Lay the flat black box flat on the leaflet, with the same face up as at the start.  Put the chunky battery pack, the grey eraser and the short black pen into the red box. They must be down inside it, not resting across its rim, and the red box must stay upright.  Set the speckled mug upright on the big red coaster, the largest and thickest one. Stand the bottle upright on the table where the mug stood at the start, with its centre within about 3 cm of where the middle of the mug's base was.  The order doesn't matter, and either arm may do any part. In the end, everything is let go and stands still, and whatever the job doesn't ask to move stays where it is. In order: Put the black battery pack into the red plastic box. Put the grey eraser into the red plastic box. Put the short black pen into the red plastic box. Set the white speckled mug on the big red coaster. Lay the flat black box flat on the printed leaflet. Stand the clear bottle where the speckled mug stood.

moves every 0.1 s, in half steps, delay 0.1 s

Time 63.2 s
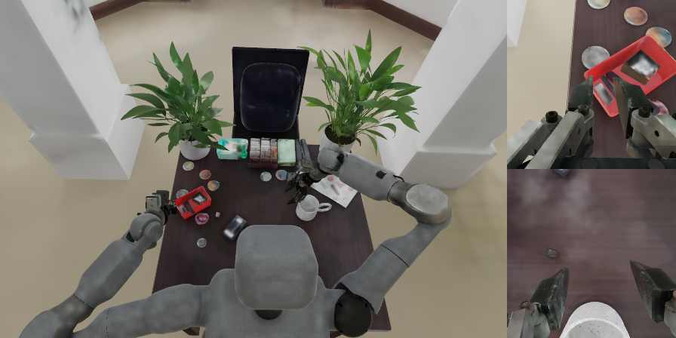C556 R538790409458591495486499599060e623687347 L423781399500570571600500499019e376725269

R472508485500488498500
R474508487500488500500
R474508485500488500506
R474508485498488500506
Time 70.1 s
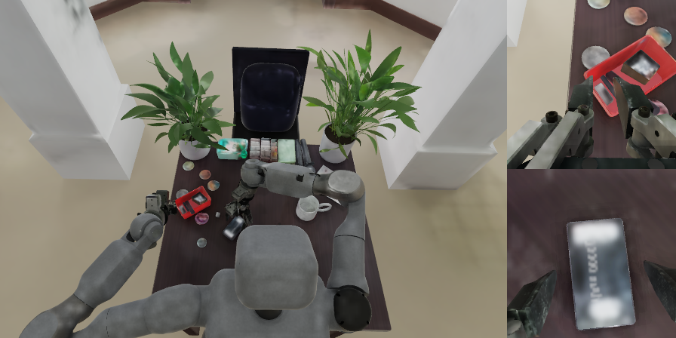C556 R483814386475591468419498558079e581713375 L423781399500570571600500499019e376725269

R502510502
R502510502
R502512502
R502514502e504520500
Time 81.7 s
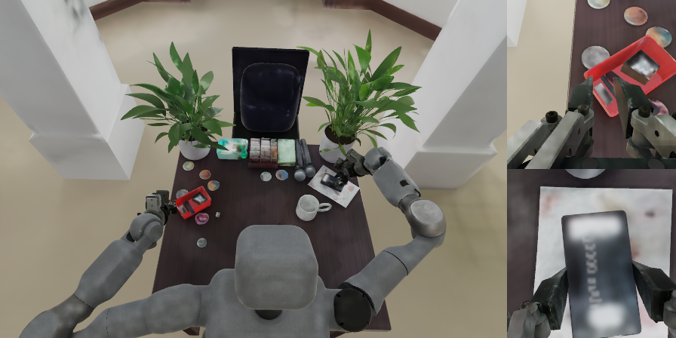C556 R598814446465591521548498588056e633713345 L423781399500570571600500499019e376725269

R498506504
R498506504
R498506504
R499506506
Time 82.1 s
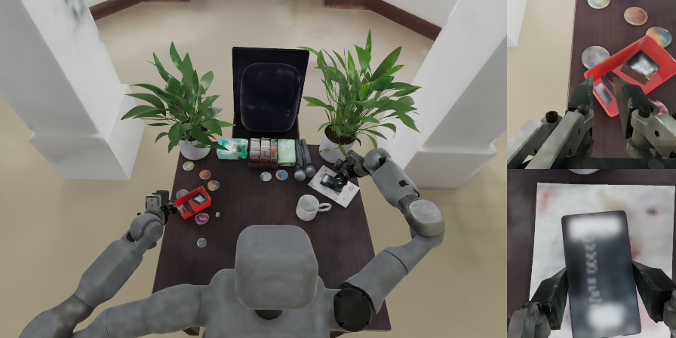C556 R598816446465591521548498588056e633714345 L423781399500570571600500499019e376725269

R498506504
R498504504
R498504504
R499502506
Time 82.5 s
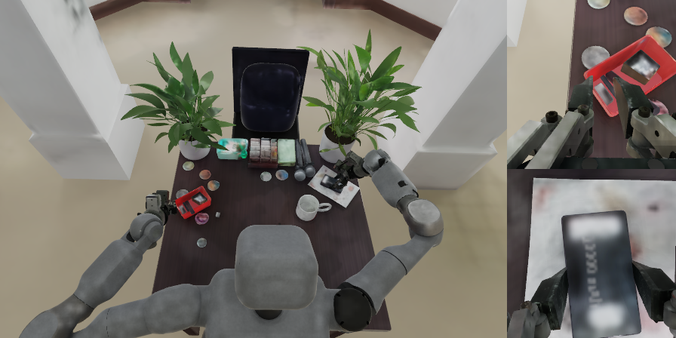C556 R599818447465591521548498588056e633715346 L423781399500570571600500499019e376725269

R498500504
hold
hold
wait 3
R498498502500500500518
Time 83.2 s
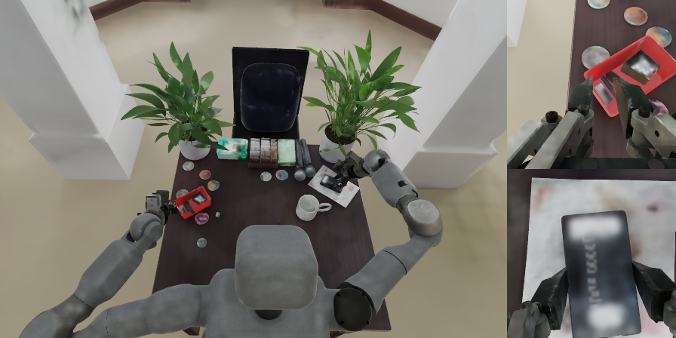C556 R598818447465591521548498588056e633715346 L423781399500570571600500499019e376725269

R498498502500500500518
R498466500500498500517
R500434498500498502507
R493400489503492508500
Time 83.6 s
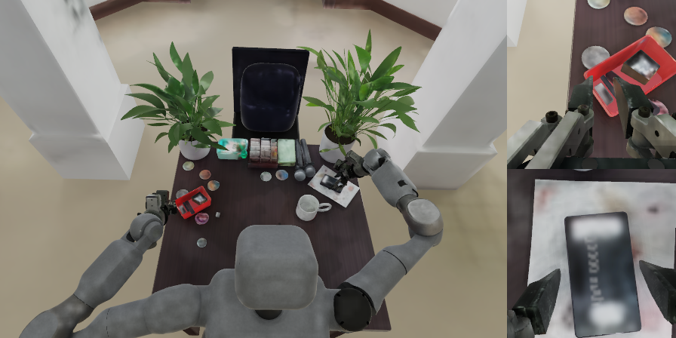C556 R598813447465591521547498588073e634713344 L423781399500570571600500499019e376725269

R487390475503488512500
R479400460503488512505
R472418453505488511505
R469440445503488512505
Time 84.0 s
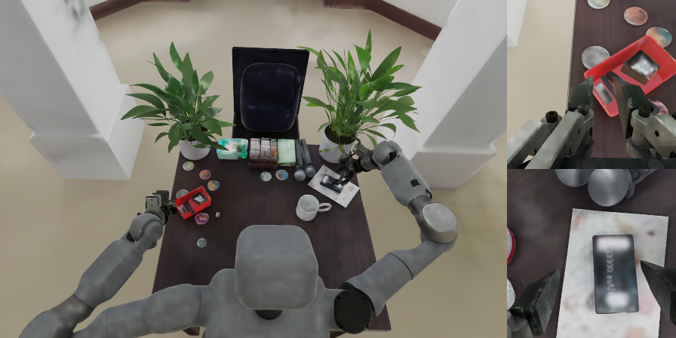C556 R594795440457588519540500592077e638707337 L423781399500570571600500499019e376725269

R471452443503490510500
R476468455503492506500
R482478466501494506500
R484484472500496504500
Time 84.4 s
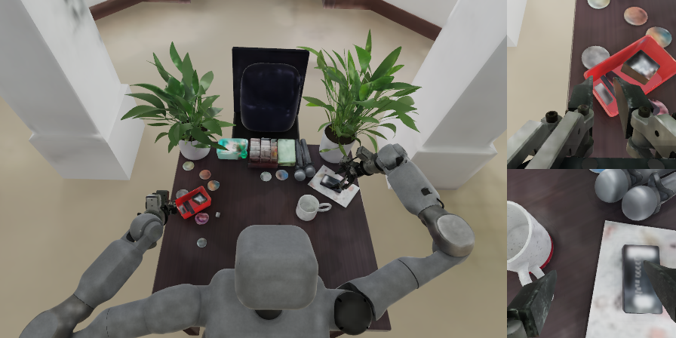C556 R590789431451586518535500594079e643706329 L423781399500570571600500499019e376725269

R487484473500496504500
R487486477500496504500
R487488477500496504500
R485488474500496504500
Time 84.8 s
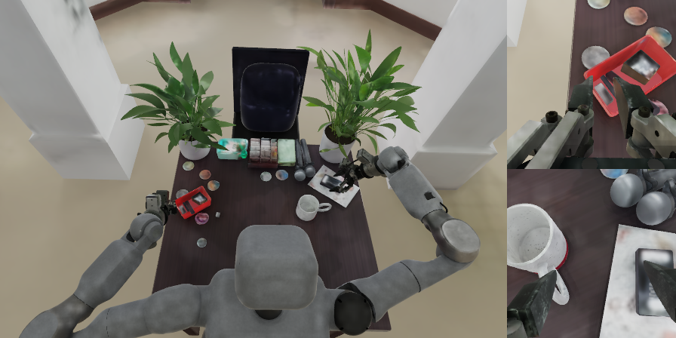C556 R588787426449584517533501594079e645706325 L423781399500570571600500499019e376725269

R484486472500494504500
R484488472500496504500
R487488475502496504500
R487490475502496504505
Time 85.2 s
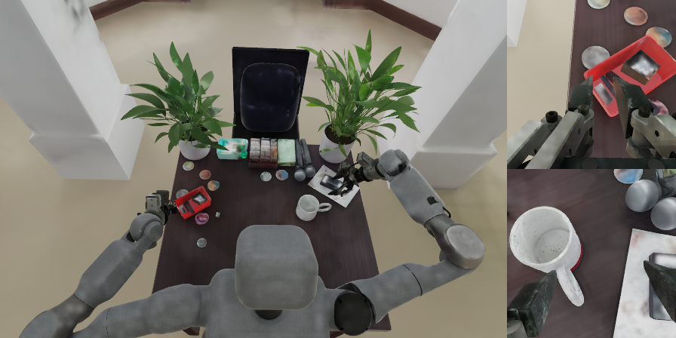C556 R585785421447583516530501595079e647707321 L423781399500570571600500499019e376725269

R487490473502496504505
R486490471500496504500
R484490472500496504500
R487492475500496504500
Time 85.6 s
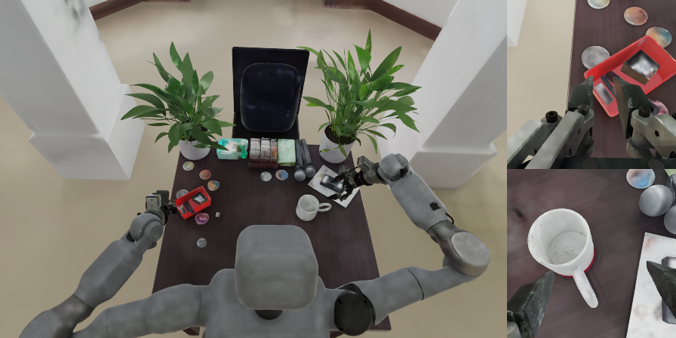C556 R582784416444582515528501596083e648708317 L423781399500570571600500499019e376725269

R487492475500496504500
R487492473500496504500
R484492472502494504500
R484494470502494504500
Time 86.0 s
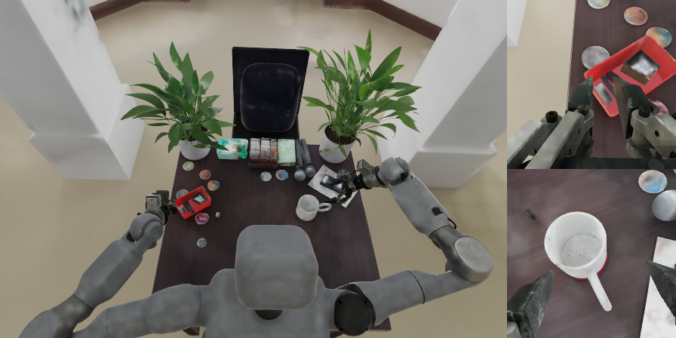C556 R580783411442580514525501597083e650709314 L423781399500570571600500499019e376725269

R487494473
R487494473500496504500
R487494473501496506500
R484494472501496506500
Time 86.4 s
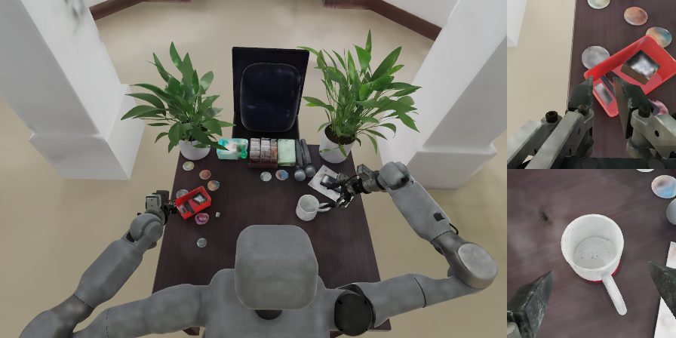C556 R578783406440579513523501597083e651711310 L423781399500570571600500499019e376725269

R484494470500496504500
R485494474
R487494475500496504500
R487496473500494504500
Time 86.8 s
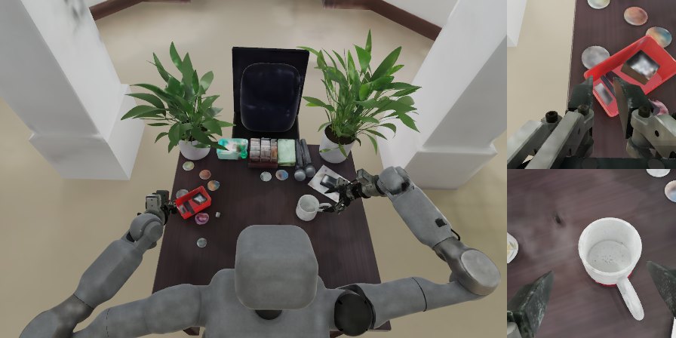C556 R575782401438577512520502598083e652712306 L423781399500570571600500499019e376725269

R484496472500496504500
R484496470502496504500
R487496473502496504500
R487498475500496504505
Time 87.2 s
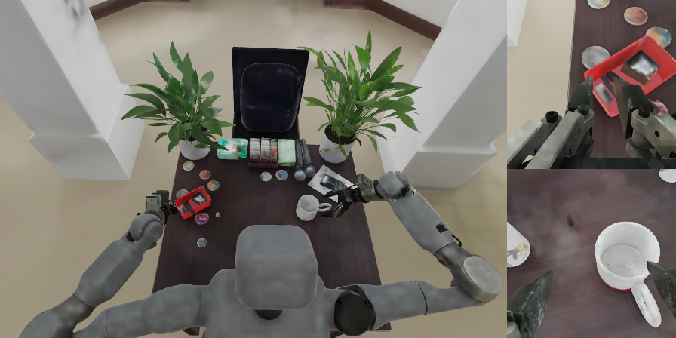C556 R572782396436576510518501598083e653714303 L423781399500570571600500499019e376725269

R485498474500496504505
R484498470500496504500
R484498470500496504500
R487498475500496504500
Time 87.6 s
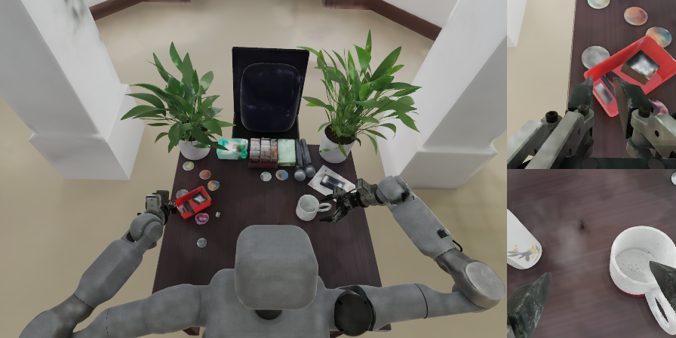C556 R570782392434574509516502599087e653715300 L423781399500570571600500499019e376725269

R487500475502496504500
R486502471500496504500
R484502470500496504500
R484502470500494504500
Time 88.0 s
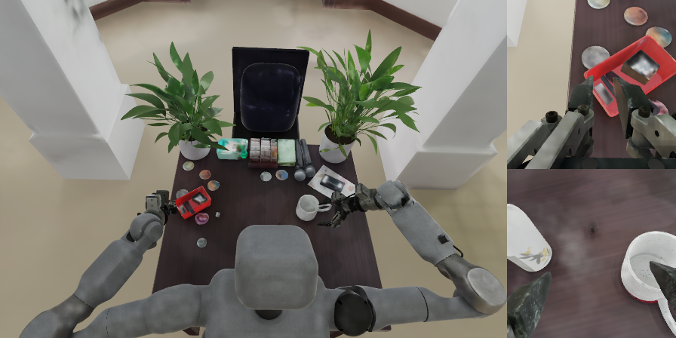C556 R567782387432573508513501599088e654717297 L423781399500570571600500499019e376725269

R486502471
R488504471498496504500
R486504469498496504500
R486504467500496504500
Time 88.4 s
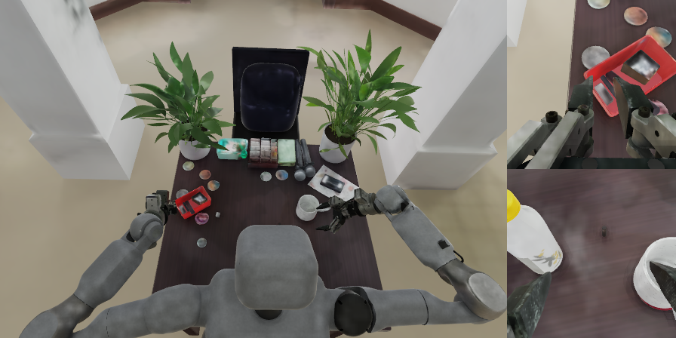C556 R565783382430571507510501599088e654718293 L423781399500570571600500499019e376725269

R484504468500496504500
R486504471500496504500
R486504471500496504500
R486504471500496504500
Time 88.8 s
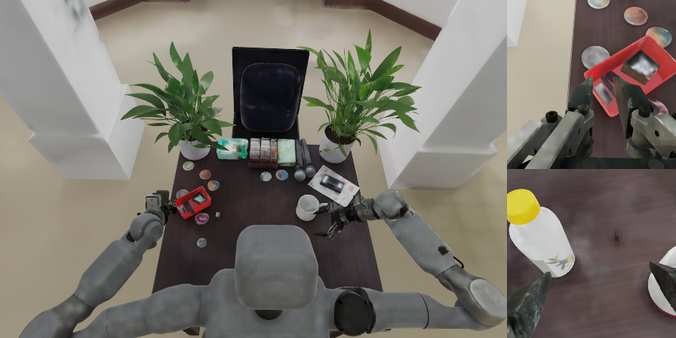C556 R562783376428569505507500600088e654720290 L423781399500570571600500499019e376725269

R484504470498496504500
R484504470498496504500
R485504474
R487506473500496502500
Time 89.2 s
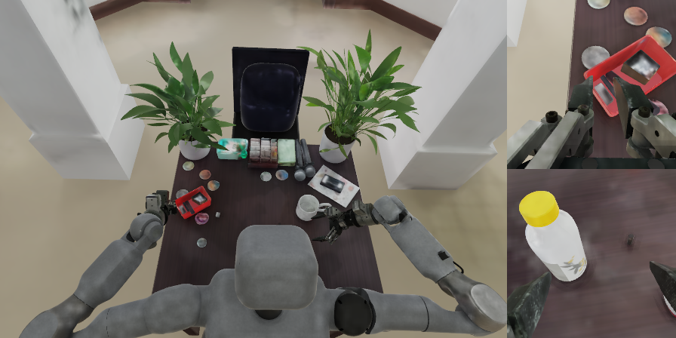C556 R559784372426567504505500600088e654721287 L423781399500570571600500499019e376725269

R487506473500496504500
R487504475500496504500
R489504477
R489504479500496502500
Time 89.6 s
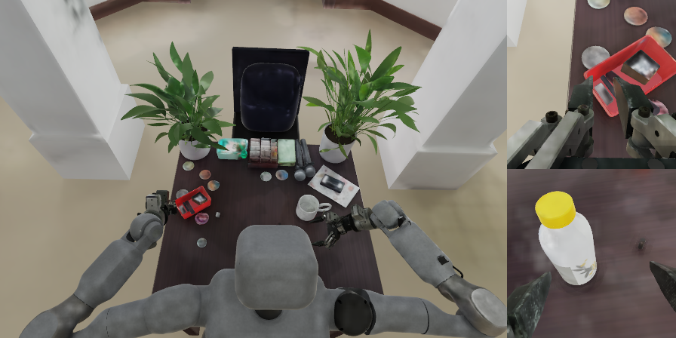C556 R557785367425566503503499600088e654722284 L423781399500570571600500499019e376725269

R490504481
R492504483498498502500
R492504485
R490504487
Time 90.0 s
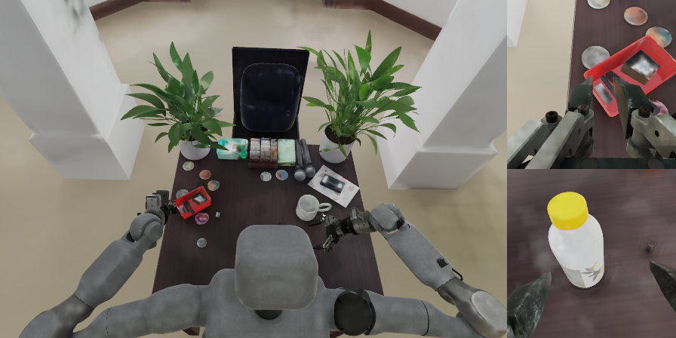C556 R556785365424566501502500600088e654722283 L423781399500570571600500499019e376725269

R490504487
R492504487
R493504489
R493504489
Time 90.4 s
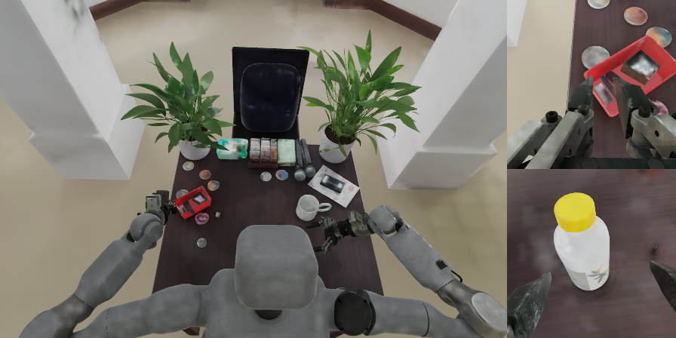C556 R554786363424565501501500600088e654723282 L423781399500570571600500499019e376725269

R493504489
R493504489
R493504489500498502500
R495504489
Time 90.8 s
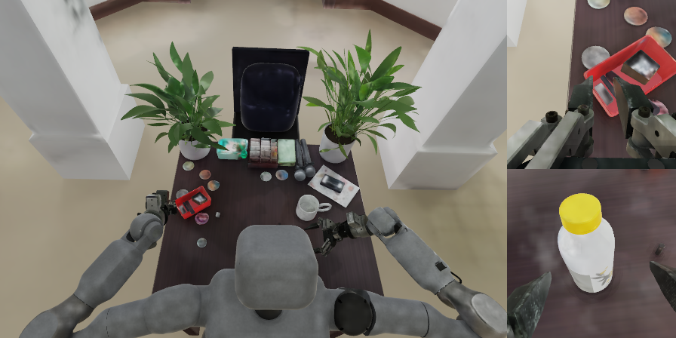C556 R553786362424565501501499600088e654723281 L423781399500570571600500499019e376725269

R495506489
R493504489
R493504491
R495502495
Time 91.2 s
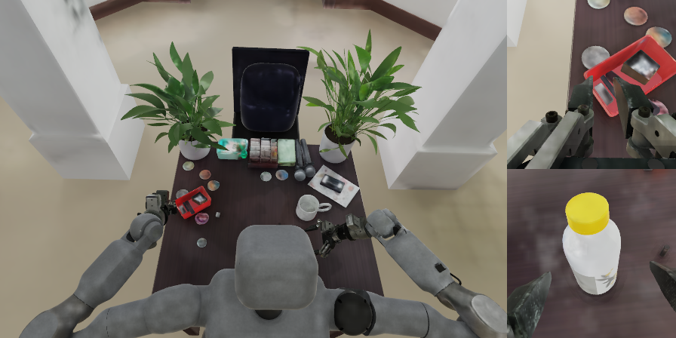C556 R552787360424565501501499600088e654723280 L423781399500570571600500499019e376725269

R498500496
R500500496
R500500496
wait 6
R490508499
R482516498
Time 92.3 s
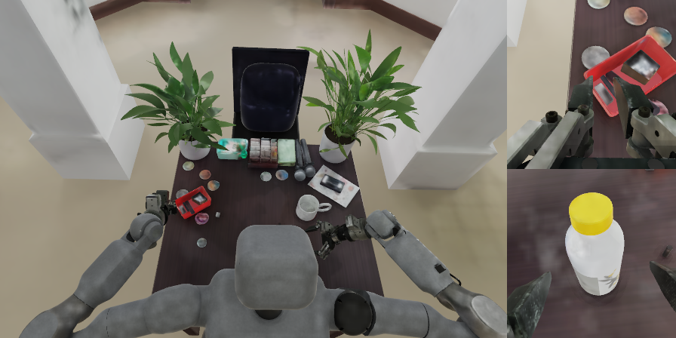C556 R551788360424565501501499600088e654723281 L423781399500570571600500499019e376725269

R475520495
R479518494
R479516494
R479516496
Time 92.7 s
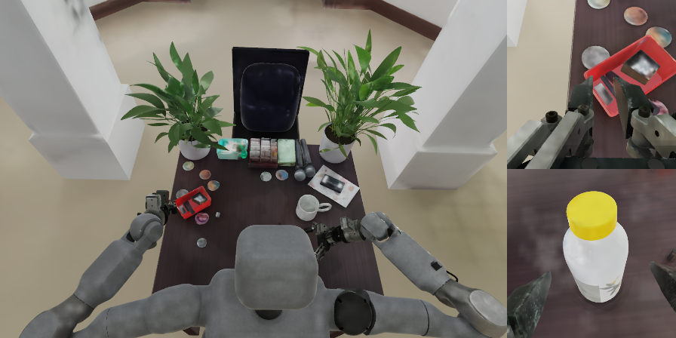C556 R547791360424565501501499600088e654722284 L423781399500570571600500499019e376725269

R481516496
R484514498
R484512498
R484512498
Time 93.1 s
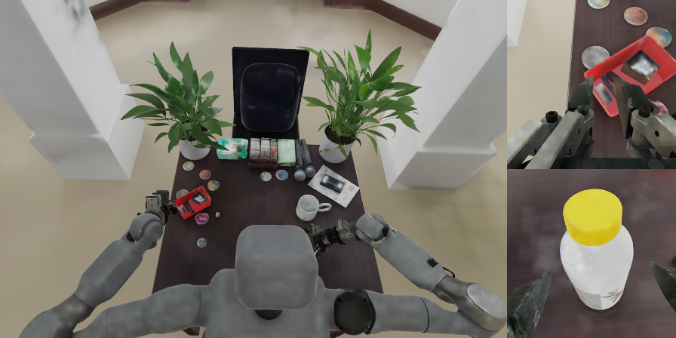C556 R544794359424565501501499600088e654721287 L423781399500570571600500499019e376725269

R488508497
R490508497
R490508499
R490508499
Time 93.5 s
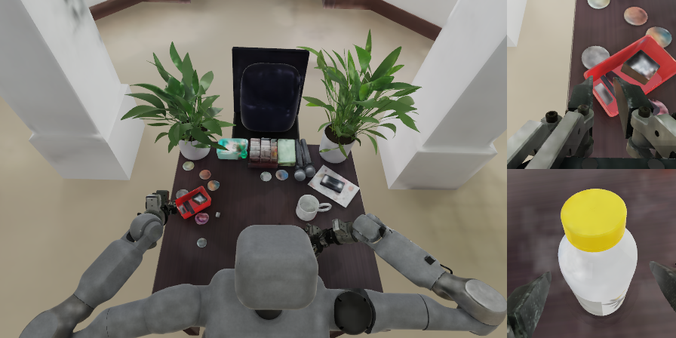C556 R542795359424565501501499600088e654720289 L423781399500570571600500499019e376725269

R490508499
R490508499
R492508497
R492506497
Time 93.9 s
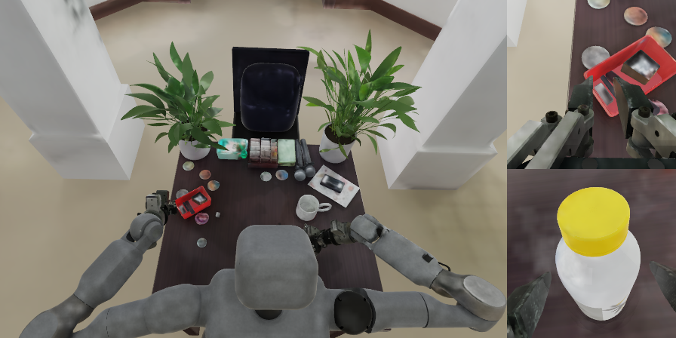C556 R541797359424565501501499600088e654719292 L423781399500570571600500499019e376725269

R490506499
R490506499
R490508499
R490508499
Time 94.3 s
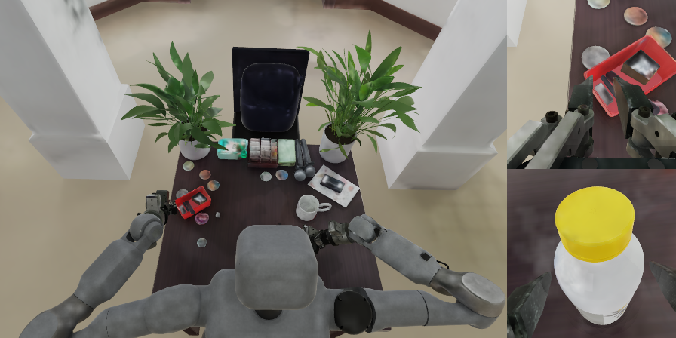C556 R539798359424565501501499600088e654719293 L423781399500570571600500499019e376725269

R490508499
R494506499
R496502498500500500460
R498500498500500500460
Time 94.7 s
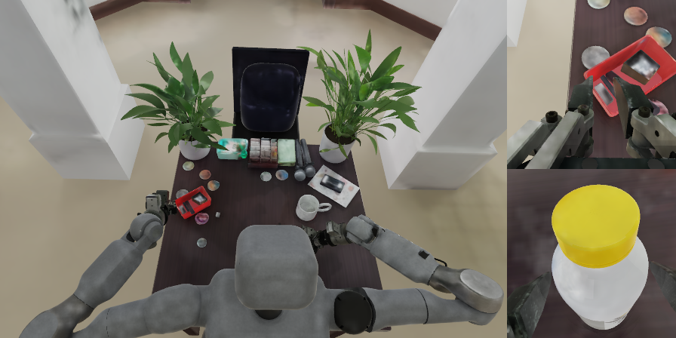C556 R538799359424565501501499600084e654718295 L423781399500570571600500499019e376725269

R500500500500500500460
R500500500500500500460
R500500500500500500460
R500500500500500500460
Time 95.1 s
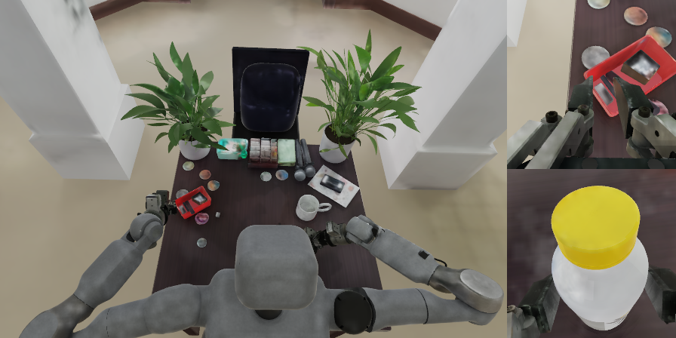C556 R538799359424565501501499600067e654718294 L423781399500570571600500499019e376725269

R506472499
R512446499
R516448502
R520468502
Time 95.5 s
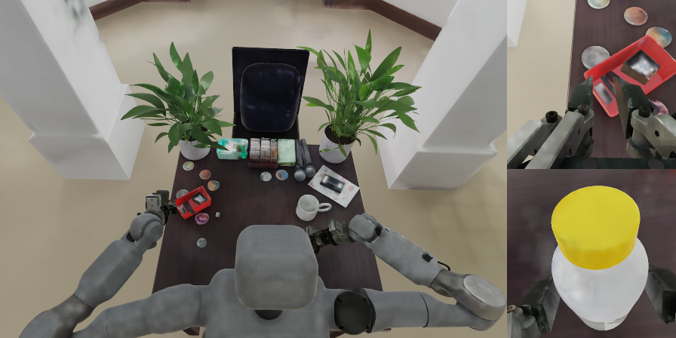C556 R539793358424565500500501600067e654719291 L423781399500570571600500499019e376725269

R524482497
R526482497
R522484499
R524488499
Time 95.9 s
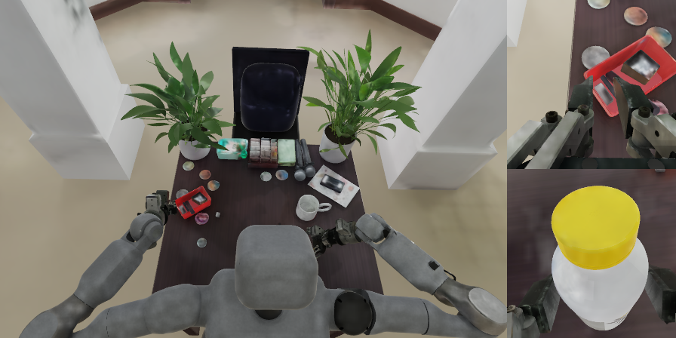C556 R544789356424565500500500600067e654722283 L423781399500570571600500499019e376725269

R528492499
R530492498
R530492498
R526492499
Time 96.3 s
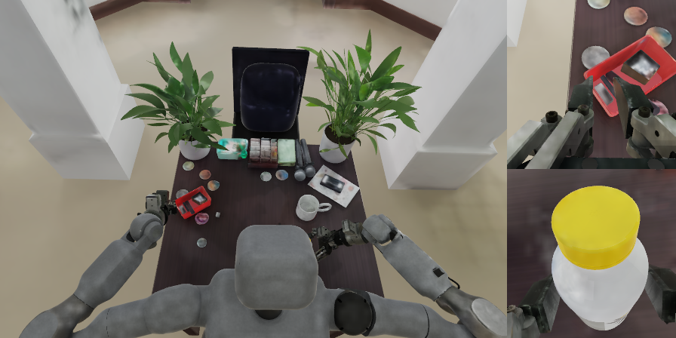C556 R550788355424565500500500600067e653724277 L423781399500570571600500499019e376725269

R526494499
R528496497
R530498498
R530498498
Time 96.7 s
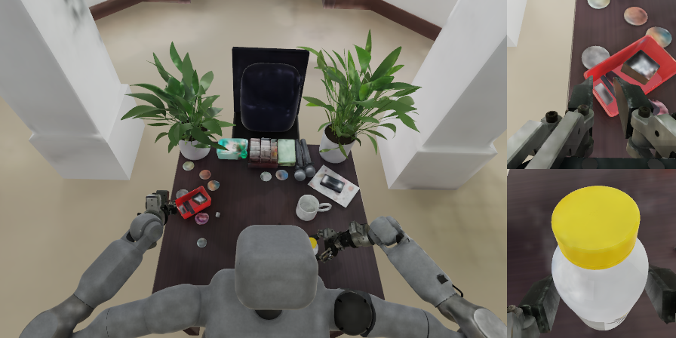C556 R555788353424565500500500600067e652726272 L423781399500570571600500499019e376725269

R526498497
R526500497
R528500495
R532500496
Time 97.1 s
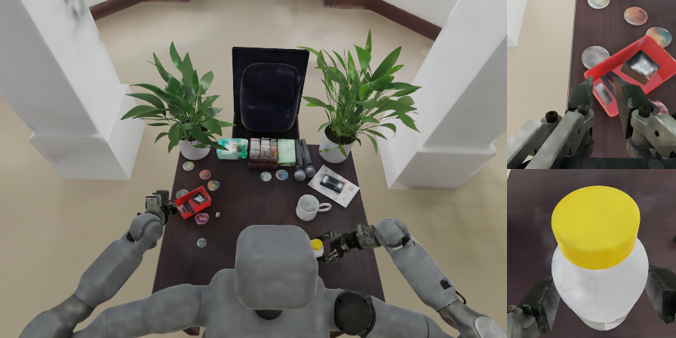C556 R560788352424565500500500600067e651728267 L423781399500570571600500499019e376725269

R532500496
R528502497
R526502497
R528502495
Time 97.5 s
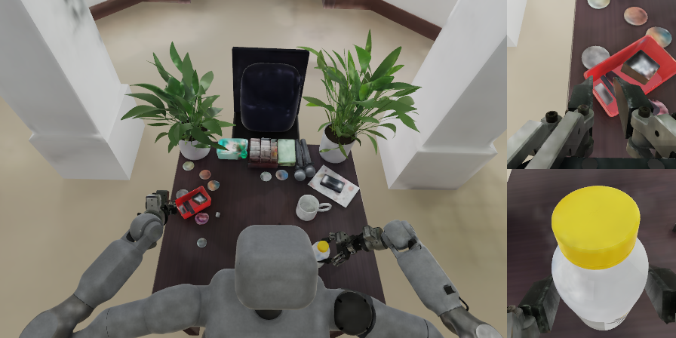C556 R565788351424565500500500600067e650729263 L423781399500570571600500499019e376725269

R532502494
R532504494e496486482
R528502497e499482488
R528504495
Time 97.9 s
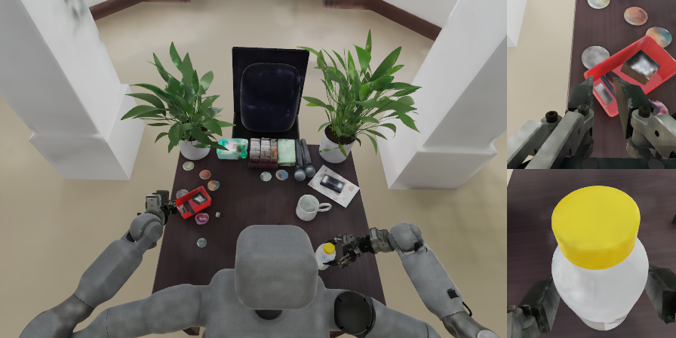C556 R571789349424565501500499600067e649728260 L423781399500570571600500499019e376725269

R528504495
R530506494
R532506494
R528504495e499482490
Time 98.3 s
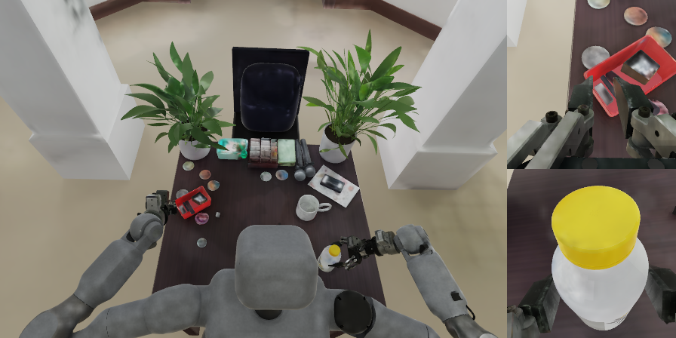C556 R576790347424565500500500600067e648727258 L423781399500570571600500499019e376725269

R526504497e499476494
R526508495
R524508495
R522506495
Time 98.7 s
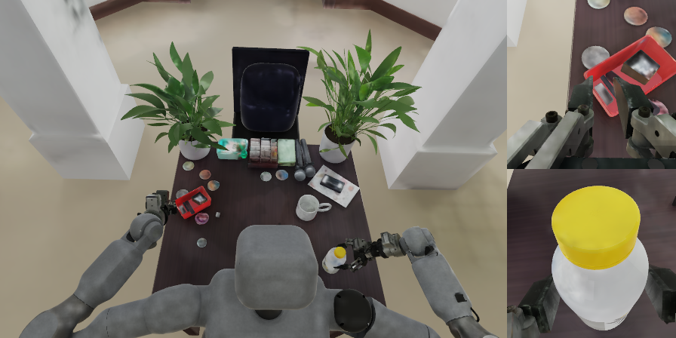C556 R581791346424565500500499600067e648724257 L423781399500570571600500499019e376725269

R520504496
R518504496e500478500
R516504498e502472502
R512504499
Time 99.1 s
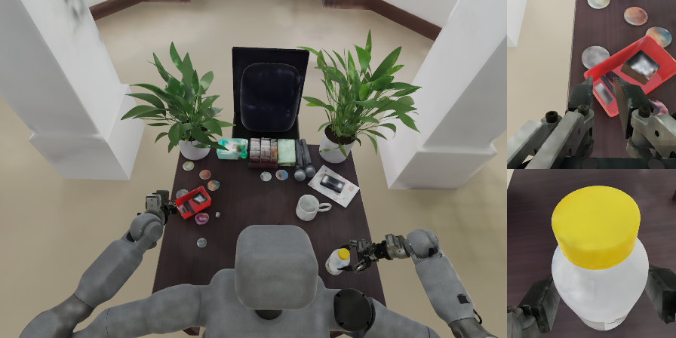C556 R584792345424565501500499600067e648723256 L423781399500570571600500499019e376725269

R506506501
R502508502
R502512502
R502512500e503484508
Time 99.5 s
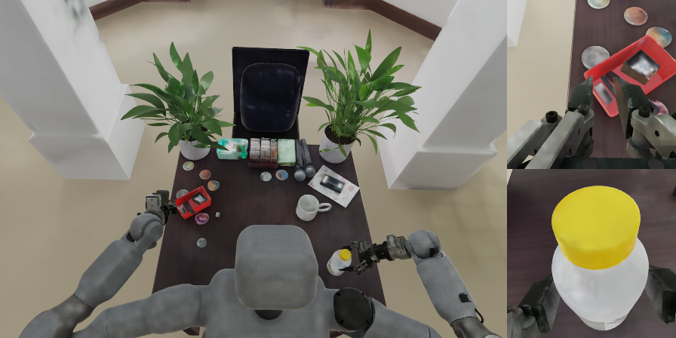C556 R585793345424565501500499600067e648721256 L423781399500570571600500499019e376725269

R502510500e503482508
R504510500
R504510502
R502510502
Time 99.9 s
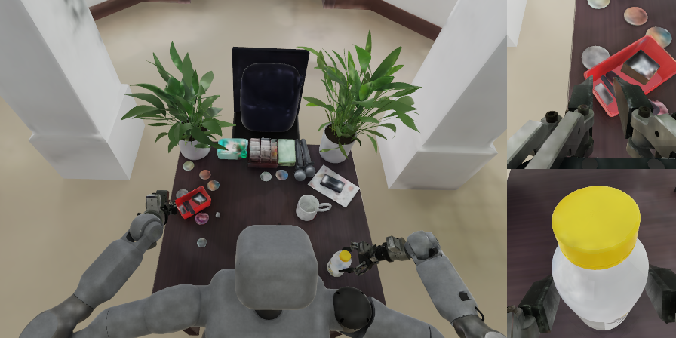C556 R585796345424565501500499600067e648719258 L423781399500570571600500499019e376725269

R502510502
R502510502
R502510502
R502510500
